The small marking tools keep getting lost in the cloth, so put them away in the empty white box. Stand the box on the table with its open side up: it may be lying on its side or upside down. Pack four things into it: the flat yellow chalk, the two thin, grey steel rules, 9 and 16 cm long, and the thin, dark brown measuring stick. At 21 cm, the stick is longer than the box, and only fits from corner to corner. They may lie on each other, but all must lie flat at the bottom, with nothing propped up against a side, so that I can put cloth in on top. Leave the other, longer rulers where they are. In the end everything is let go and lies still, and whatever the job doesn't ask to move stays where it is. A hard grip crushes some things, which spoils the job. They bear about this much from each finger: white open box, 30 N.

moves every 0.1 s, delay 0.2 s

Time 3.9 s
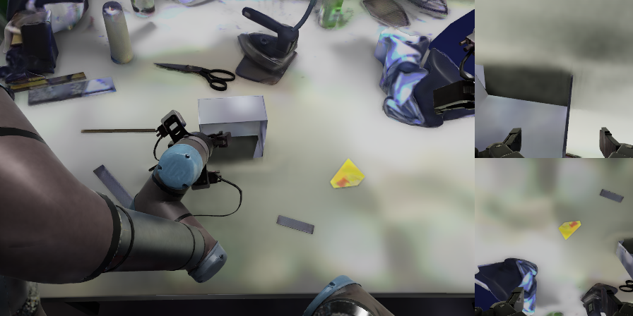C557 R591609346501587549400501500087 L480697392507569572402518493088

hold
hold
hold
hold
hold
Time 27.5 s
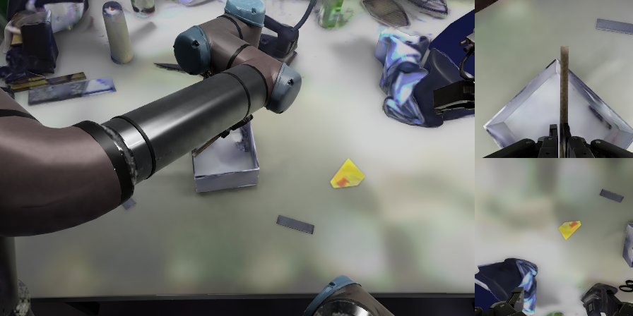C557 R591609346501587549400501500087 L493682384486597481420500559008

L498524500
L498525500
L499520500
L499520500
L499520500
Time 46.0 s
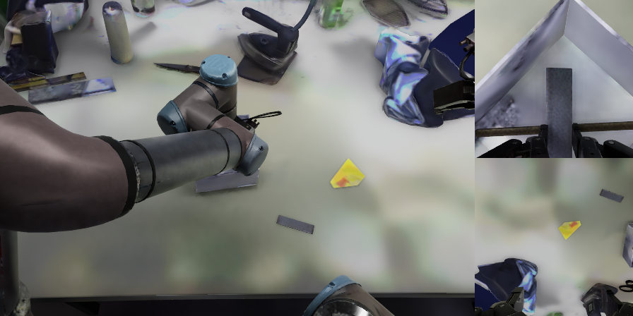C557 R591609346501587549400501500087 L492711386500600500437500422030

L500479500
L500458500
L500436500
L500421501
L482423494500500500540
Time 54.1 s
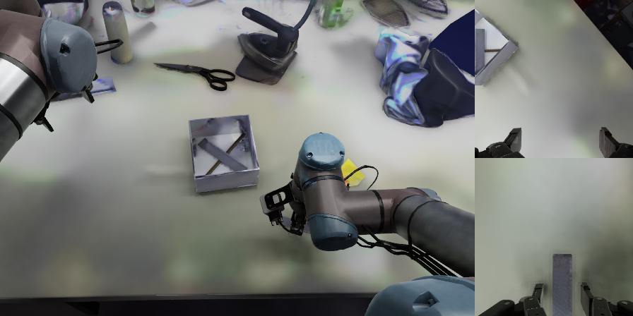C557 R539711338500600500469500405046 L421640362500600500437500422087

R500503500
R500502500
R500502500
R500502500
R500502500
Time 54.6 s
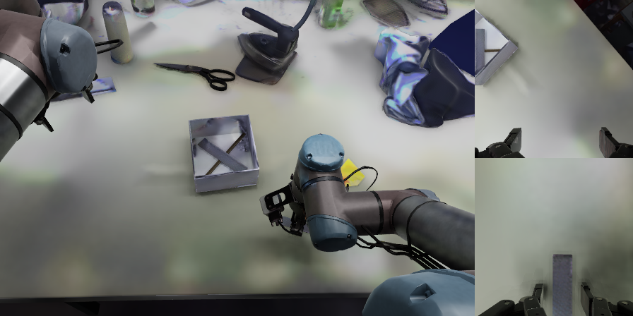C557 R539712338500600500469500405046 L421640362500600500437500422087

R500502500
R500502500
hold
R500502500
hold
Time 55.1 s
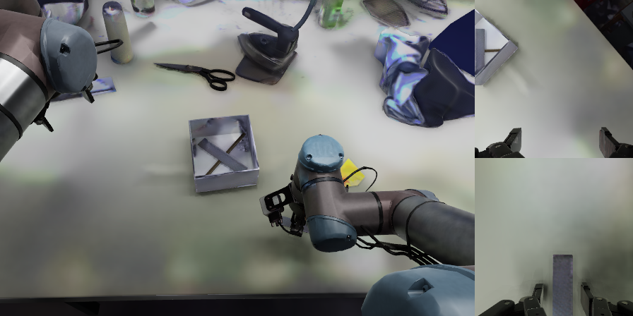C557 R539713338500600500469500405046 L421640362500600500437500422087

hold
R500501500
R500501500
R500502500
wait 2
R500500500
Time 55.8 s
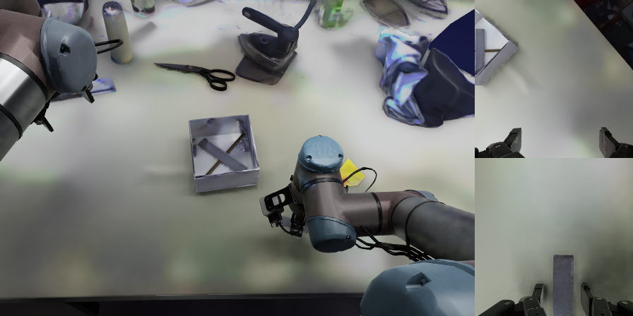C557 R539713338500600500469500405046 L421640362500600500437500422087

hold
R500499500
R500498500
R500497500
R500497500
R500497500
R499497501
R499498501
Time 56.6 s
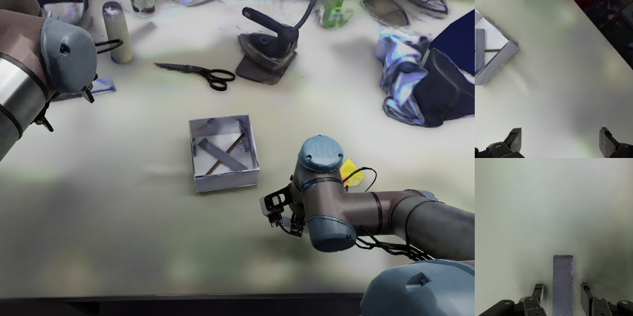C557 R539713338500600499469499405046 L421640362500600500437500422087

R499498501
R500499501
R500500500
R501500499
hold
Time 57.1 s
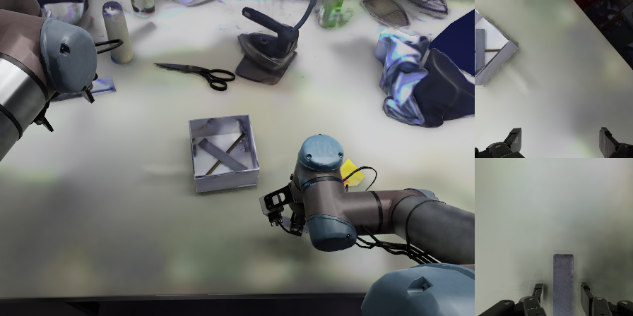C557 R539713338500600500469500405046 L421640362500600500437500422087

hold
hold
R501501499
R500501499
hold
hold
R501501500
R502501499
R502501499
R502500499
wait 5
R500500500500501500475
R500500500500501500475
R500500500500501500475
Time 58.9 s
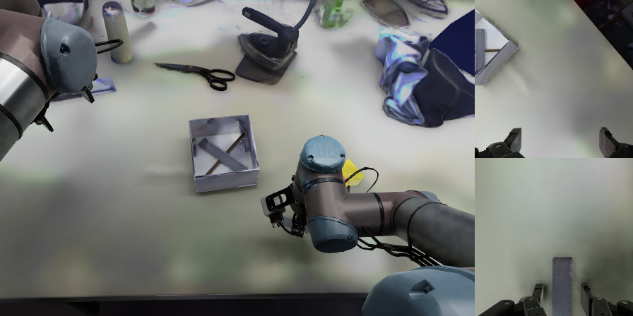C557 R540713337500600500469500405046 L421640362500600500437500422087

hold
R500500500500500500483
hold
hold
hold
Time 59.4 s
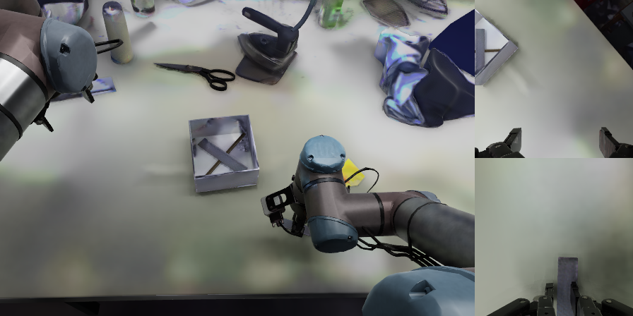C557 R540713337500600500469500405022 L421640362500600500437500422087

R500483500
R500466500
R500450501
R500439501
R500433501
R500430500
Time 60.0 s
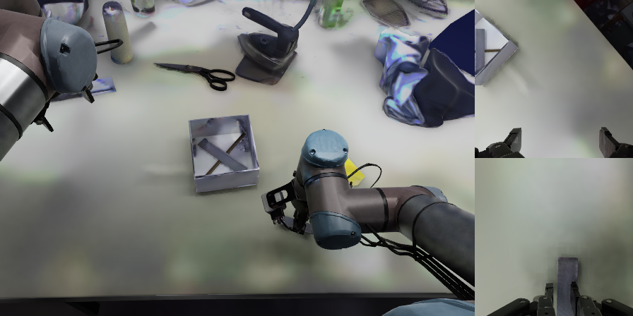C557 R540707337500600499469499405022 L421640362500600500437500422087

R500446500
R500462500
R500478500
R500488500
R500494501
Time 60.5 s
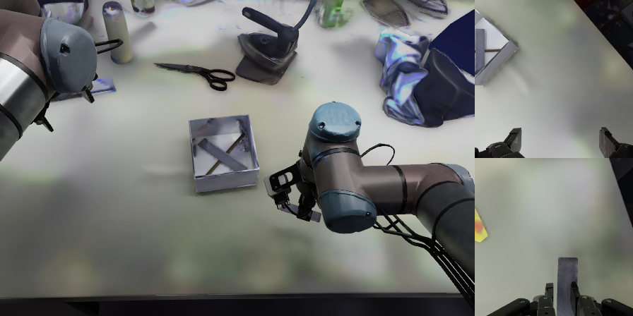C557 R540690337500600500469500405022 L421640362500600500437500422087

R500497501
hold
hold
hold
hold
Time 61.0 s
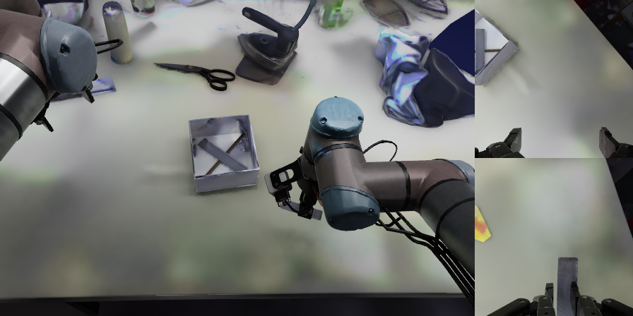C557 R540687337500600500469500405022 L421640362500600500437500422087

hold
R496499506500501500500
R486494523500504500500
R470488546500509500500
R449485571500514500500
R427486591500519500500
R407493603500522500500
R422497582500518500500
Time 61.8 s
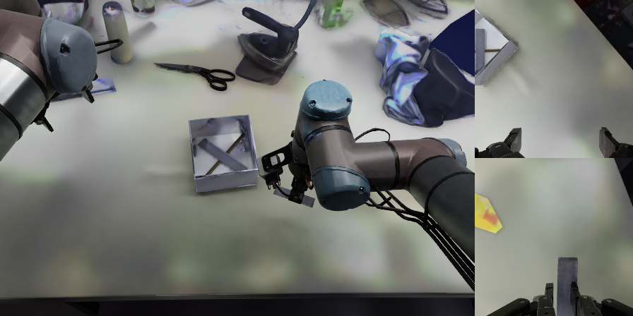C557 R534685347500600500463500407022 L421640362500600500437500422087

R412506579500518500500
R409513570500518500500
R409518563499517500500
R422518549499514500500
R444515532499510500500
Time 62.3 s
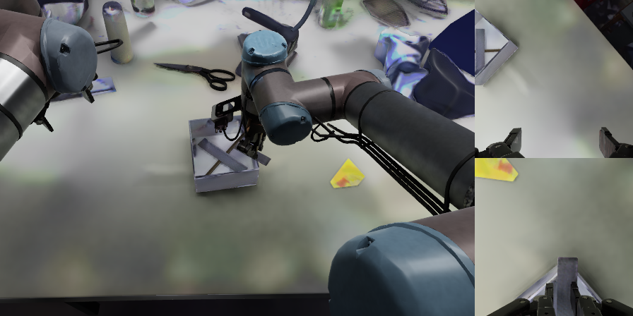C557 R510684374500600500446500416022 L421640362500600500437500422087

R466510518499506500500
R482506509500503500500
R491504504
R496502501
R498502500
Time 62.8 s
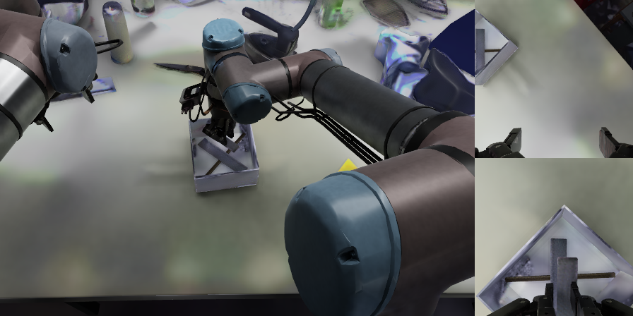C557 R495687384500600500437500422022 L421640362500600500437500422087

hold
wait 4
R502505499
R503511499
R503517499
R502521499
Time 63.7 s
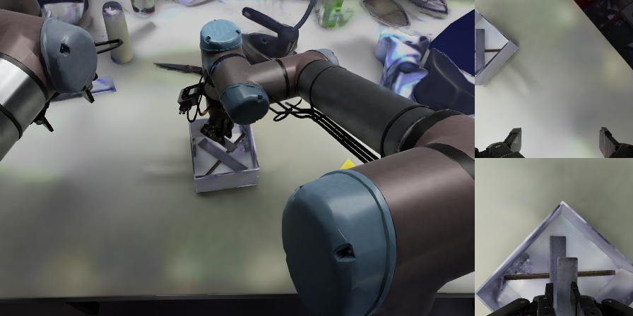C557 R494688385500600500437500422022 L421640362500600500437500422087

R502523500
R501524500
R501525500
R501525500
R501525500
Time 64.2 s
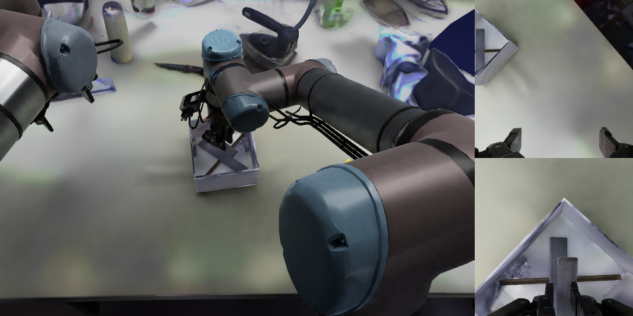C557 R494694384500600500437500422022 L421640362500600500437500422087

R501525500
R500525500
R500525500
R500525500
R500525500
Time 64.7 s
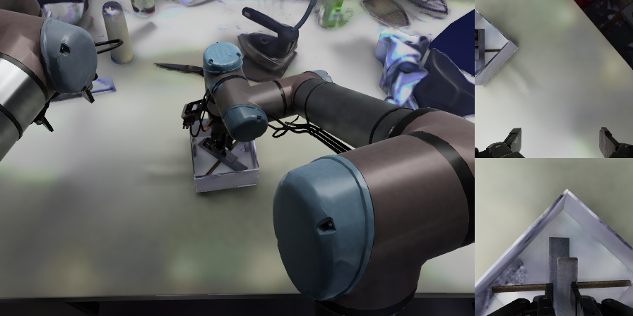C557 R494701384500600500437500422022 L421640362500600500437500422087

R500522500
R501520500
R501514500
R501509500
R501505500500500500514
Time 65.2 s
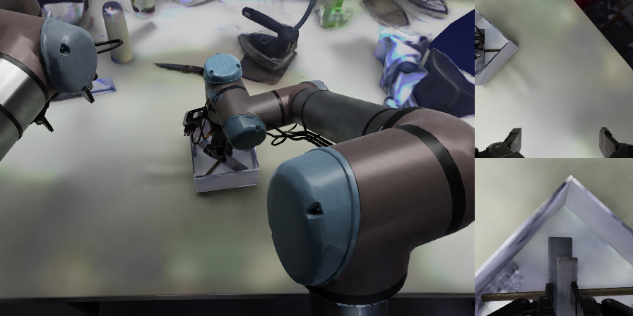C557 R494708384500600500437500422022 L421640362500600500437500422087

R501503500500500500514
R500501500500500500514
R500500500500500500514
R500479500500500500508
R500458500
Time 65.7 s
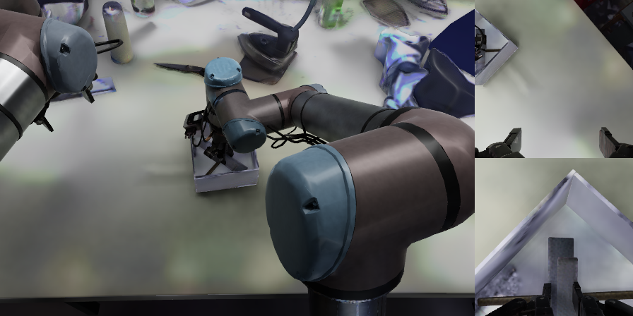C557 R494710384500600500437500422032 L421640362500600500437500422087

R500438500
R499422501
R509429500500509500540
R519439499500517500540
R529451498500525500540
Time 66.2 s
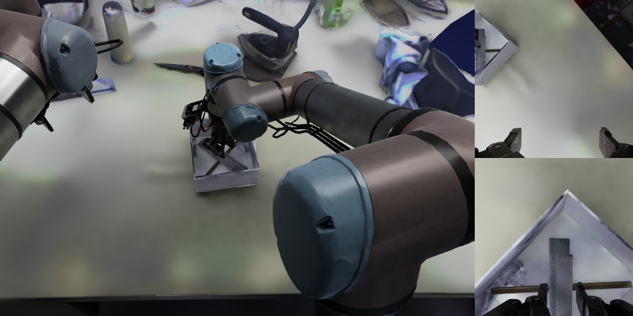C557 R495699384500600500437500422036 L421640362500600500437500422087

R535459498500530500540
R528470498500524500534
R520480498500517500518
R511488498500510500500
R506493499500505500500
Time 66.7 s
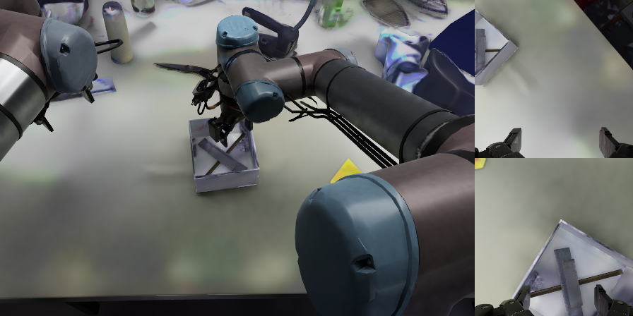C557 R502685384500600500421500438075 L421640362500600500437500422087

R503496499
R501497499
R500497499
R500498499
hold
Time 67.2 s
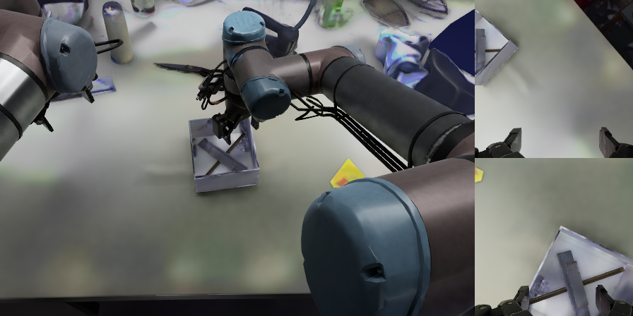C557 R504683384500600500417500444077 L421640362500600500437500422087

hold
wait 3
R506503502500503500500
R524511507500511500500
R550522513500523500500
R581534517501537500500
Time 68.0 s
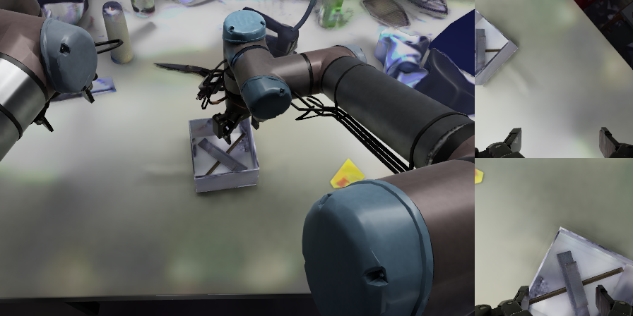C557 R505682383500600500417500444077 L421640362500600500437500422087

R610545517501551500500
R594537512501543500500
R609542506500551500500
R619546497500556500500
R596537495500546500500
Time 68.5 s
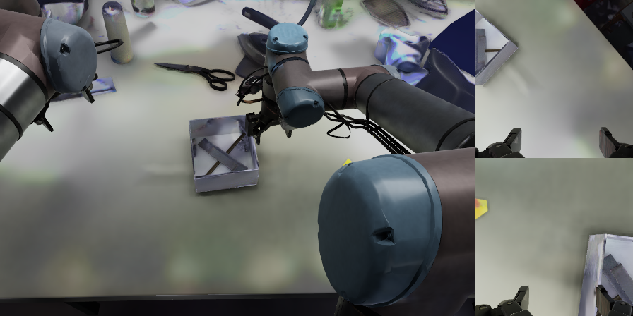C557 R528692387500600500403500477077 L421640362500600500437500422087

R605540487500551500500
R605540478500553500500
R605540472500554500500
R595536469500551500500
R574528473500541500500
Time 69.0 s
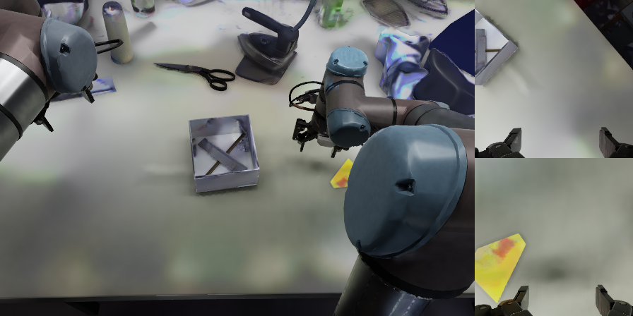C557 R559704384500600500404500529077 L421640362500600500437500422087

R549519480500528500500
R529511488500516500500
R515505494501508500500
R507502497501504500500
R503501499
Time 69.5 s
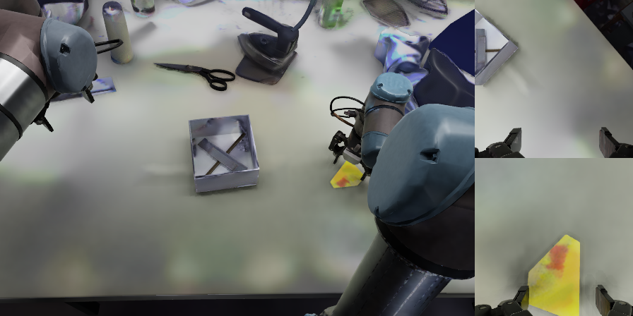C557 R579712376500600499422500563077 L421640362500600500437500422087

hold
hold
hold
hold
hold
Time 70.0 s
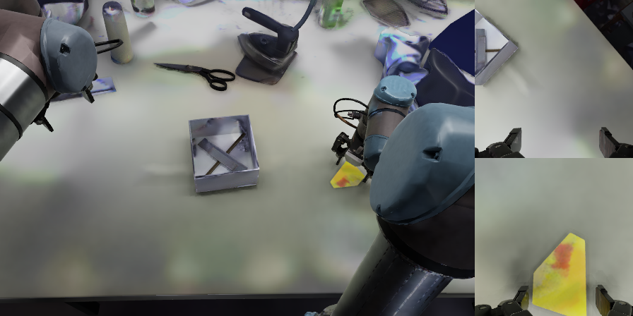C557 R580713376500600500424500565077 L421640362500600500437500422087

R500500500
R500501499
R500502498
R500502497
R500503497
R501503496
R501502497
R501503498
R500503499
R500503499
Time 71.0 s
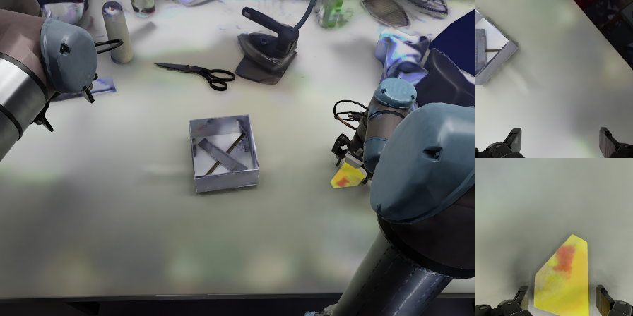C557 R581713375500600500424500565077 L421640362500600500437500422087

R500504499
R500504499
R500504499
R500504499
R500504499
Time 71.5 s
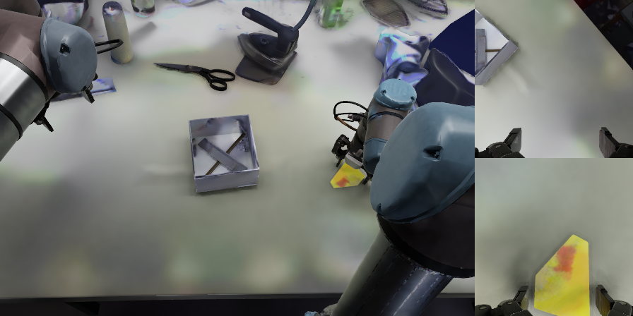C557 R581714375500600501424500565077 L421640362500600500437500422087

R500504499
R500503500
R500502500
hold
R500502500
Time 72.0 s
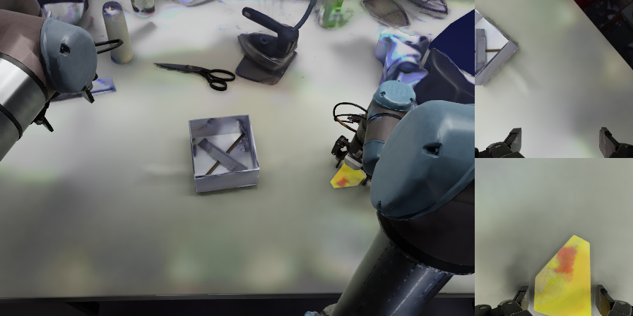C557 R581715375500600500424500565077 L421640362500600500437500422087

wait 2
R500500500
hold
R500499500
R500498499
R499497499
R499496499
R499495499
R500495500
R500496501
R500497501
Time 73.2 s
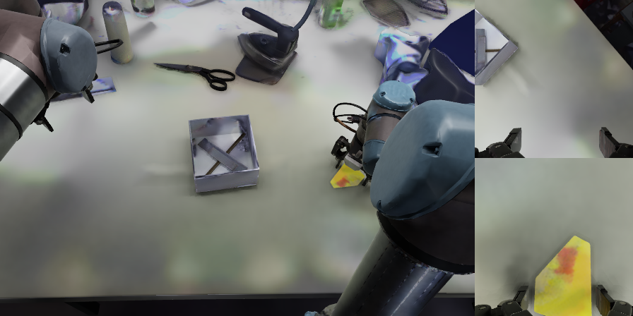C557 R581715375500600500424500565077 L421640362500600500437500422087

R500497501
R500498501
R500498501
hold
hold
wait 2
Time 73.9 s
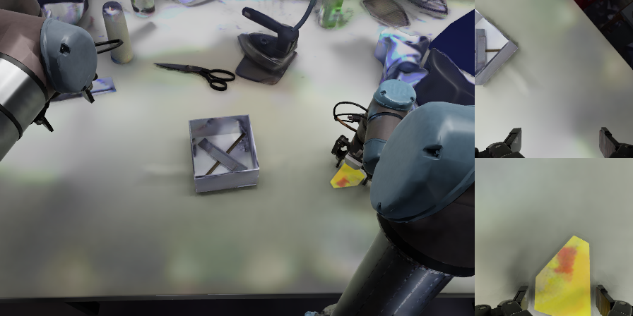C557 R581714375500600500424500565077 L421640362500600500437500422087

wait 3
R500500500500500500485
R500500500500500500485
R500500500500500500485
hold
R500500500500500500491
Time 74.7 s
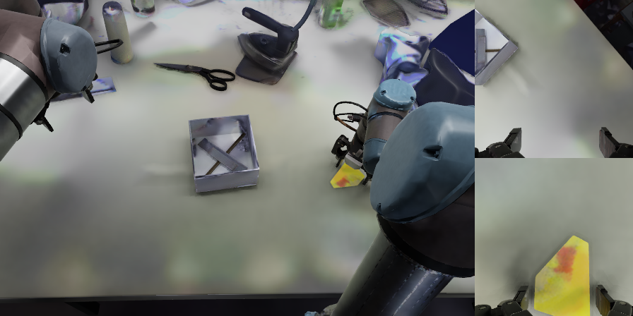C557 R580714375500600500424500565074 L421640362500600500437500422087

hold
R500489500
R500478500
R481465502500498500500
R461455504500497500500
R443448506500495500500
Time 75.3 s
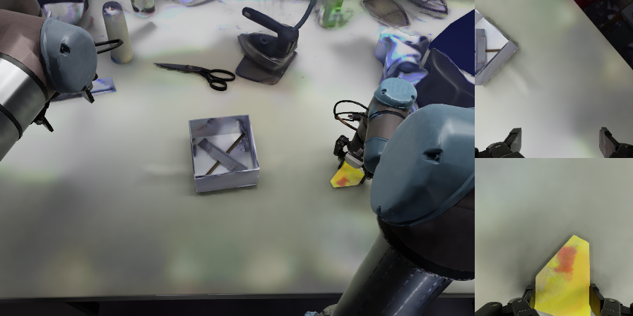C557 R580712375500600500424500565064 L421640362500600500437500422087

R431445507500494500500
R444457506500495500500
R441456506500495500500
R438455506500495500500
R451464505500496500500
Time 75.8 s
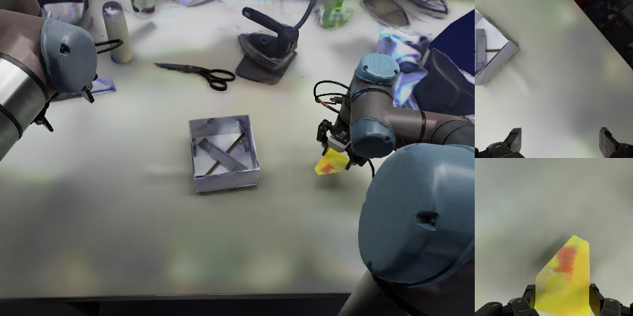C557 R565698377500600500421500561064 L421640362500600500437500422087

R464474503
R479484502
R489492501
R495496500
R498498500
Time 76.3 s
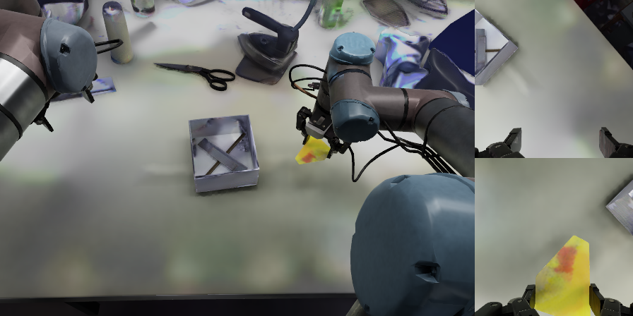C557 R553689379500600500419500558064 L421640362500600500437500422087

hold
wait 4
R486500505
R448499516
R395500525
R402501522
